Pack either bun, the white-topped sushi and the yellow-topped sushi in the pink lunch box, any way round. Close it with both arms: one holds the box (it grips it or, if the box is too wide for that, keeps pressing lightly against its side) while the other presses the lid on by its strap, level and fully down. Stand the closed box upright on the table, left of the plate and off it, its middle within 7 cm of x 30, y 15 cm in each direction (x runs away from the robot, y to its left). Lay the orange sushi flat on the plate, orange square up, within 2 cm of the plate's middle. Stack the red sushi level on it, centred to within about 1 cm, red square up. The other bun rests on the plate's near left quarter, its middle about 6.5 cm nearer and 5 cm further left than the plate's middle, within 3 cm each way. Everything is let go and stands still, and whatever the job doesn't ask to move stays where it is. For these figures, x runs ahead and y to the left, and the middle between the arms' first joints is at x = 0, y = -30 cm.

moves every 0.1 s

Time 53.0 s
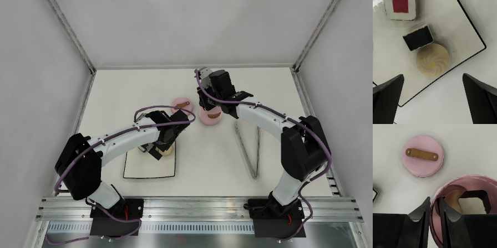C561 R509677381449560561580507560010 L472690335468590529555493583085

R502504497
R502504497
R502503497
R501503496
R501503496
R501504496
R501503496
R501503497
R501503497499500499527 L500505501
R502503497499500499527 L500511501
R501503497499500499524 L501518502
R499496502 L501524502
R498493504503499500500 L503525504
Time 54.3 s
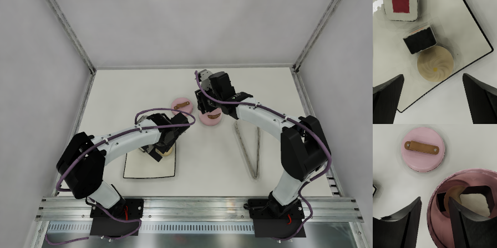C561 R510680379450563559580508559036 L471695334467590528555494583085

R499493504503499500500 L504524505
R499493504503499500500 L505520506
R498493504 L505518507
R498486503 L504513506
R498478503 L503508505
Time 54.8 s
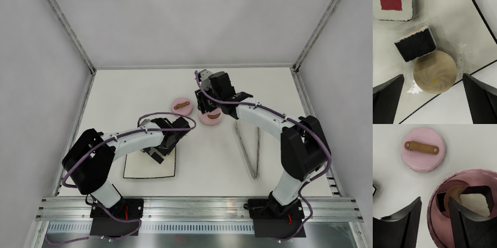C561 R510679379450563559580508559036 L472701335468590528555494583085

R499466504 L502504504
R499456503 L500502503
R502450500503500501500 L500503502
R505449496 L499503502
R514451488503499501500 L499502501500500500460
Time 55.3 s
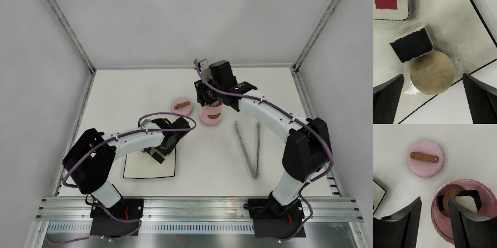C561 R510666380449562560580508559036 L472702336469590529555493583080

R520451484504499501500 L499501501500500500460
R518462485504499501500 L499501501500500500467
R521462486504499501500 L499501500500500500491
R522463486504499501500 L499501500499501501491
R518471489503499501500 L499500500499501501491
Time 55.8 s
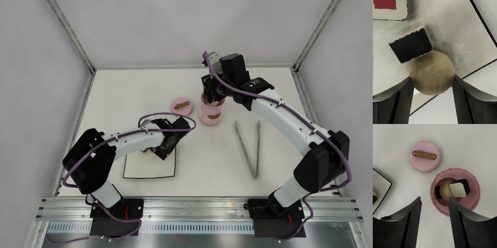C561 R516654375449560562580507559036 L472702336469590529556492583051

R523471485504499502500
R528471481506498503500
R523479484505498502500
R527492479504498501500
R528505477503497501500
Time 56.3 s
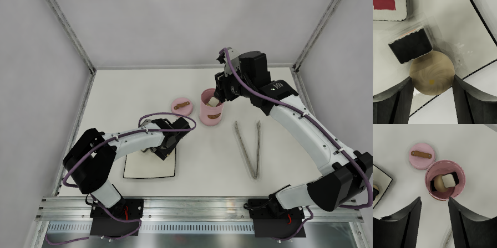C561 R524644370448554566580505559036 L472702336469590529556493582051

R530516476502497500500
R533513477504498502500 L500495500
R530505480507497503500 L500492500
R526503482508497503500 L500489500
R518501488507496503500 L500488500
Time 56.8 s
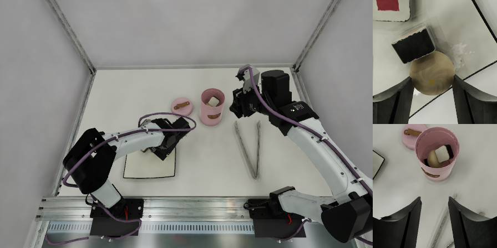C561 R539651358448554566581506558036 L472702335467590528557495582051

R510501493506496502500 L502482502
R505501497505496502500 L504476503502499498490
R505503498504497501500 L505472505503499497490
R505502499504497501500 L505472504503499497490
R504500499504498501500 L503474503503499497490
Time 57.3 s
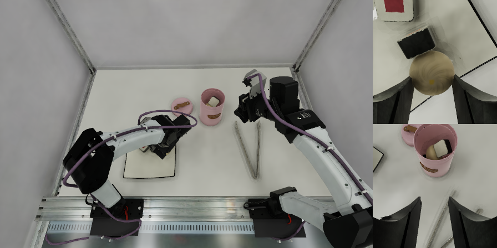C561 R543652356447552567580505560036 L471698335465590526557498582051

R502499500504498501500 L503477503503499496490
R501500501503498501500 L504477503504499496490
R500500503503498501500 L504476504504499495490
R500500504503498501500 L505475504504499495490
R499500504503498501500 L505475505504499495490
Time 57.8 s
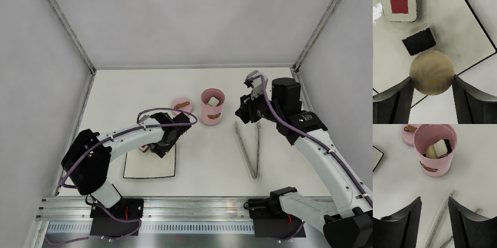C561 R543652355446551567580505560036 L471695335465590526557498582051

R499500503 L505478504504499495490
R500499503 L505482504504499496490
R500499502 L504484503504499496490
R500498501 L505485504504499495490
L505485504504499495490
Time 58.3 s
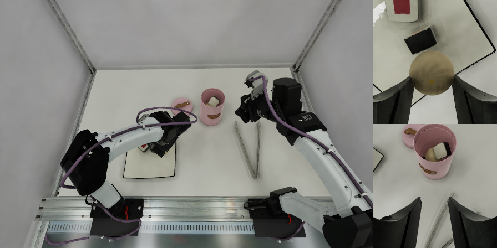C561 R543652356445549567579504562036 L471694335465590526557499582051

L506485505505499495490
L505486504504499495490
L504491503503499496490
L502497501
hold
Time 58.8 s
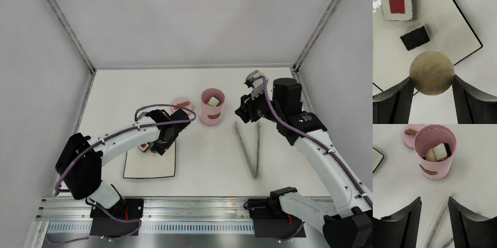C561 R543652356444549567578504562036 L472689336469590530556493582051

L501503500
L501502500
L501502500
L500502500
L501502499
L501502499
L501502500
L500502499
L500502499
L495500496499500502490
L489498492498500503490
L477494483496500505490
L466491476495501508490
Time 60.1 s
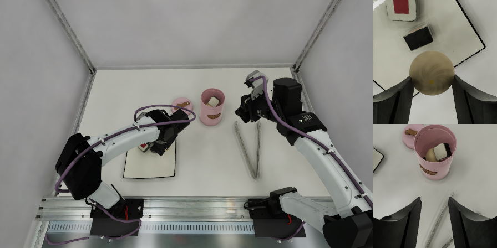C561 R543652356444549567578504562036 L471689335467590528556494583051

L462489473495501508490
L457496468493501510490
L454503467492502512490
L455509468491502513490
L455515469492503513490
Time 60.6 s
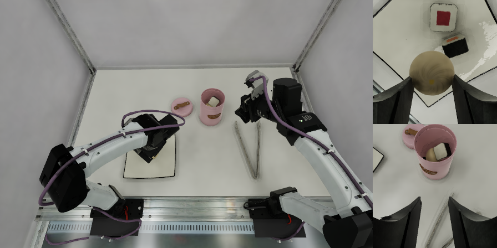C561 R543652356444549567578504562036 L459688325461590521554503584051

L458518472493503512490
L459520474494504512490
L468515481496504510490
L475514488497504508490
L480514492499503507490
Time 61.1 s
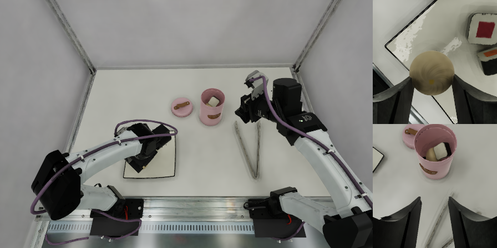C561 R543652356444549567578504562036 L449694318454587515554514583051

L481516493499503506490
L483515493499503506490
L485512495500503505490
L488508497500503505490
L489508497500503504490
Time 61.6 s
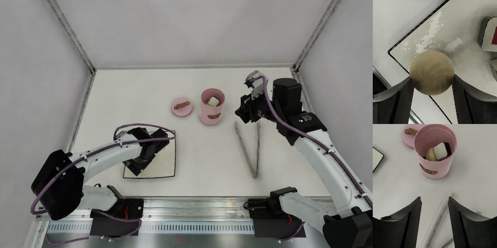C561 R543652356444549567578504562036 L447698316452587514553516583051

L490509498500503504490
L489511497500503505490
L490512497500503505490
L490510498500503505490
L490508497499503505490
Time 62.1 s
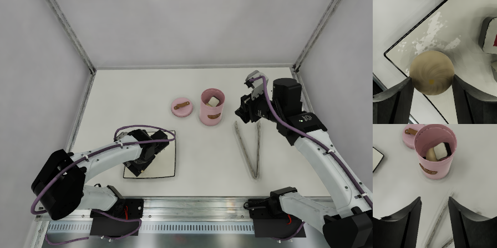C561 R543652356444549567578504562036 L447701316453587515554515583051

L490506497499503505490
L490505496499503505490
L489505496498503506490
L489505496498503506490
L490504496498503505490
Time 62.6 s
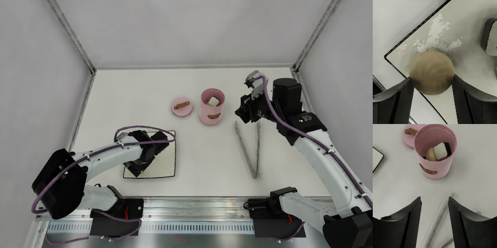C561 R543652356444549567578504562036 L445702316451586515554517582051

L493502498499502503524
L496500499500501502524
L497500499500501501520
hold
hold
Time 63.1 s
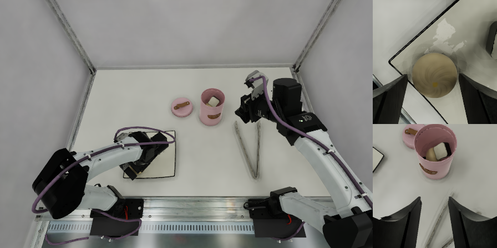C561 R543652356444549567578504562036 L444702315449584515555519581073

hold
hold
hold
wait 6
L501492500
L501483499
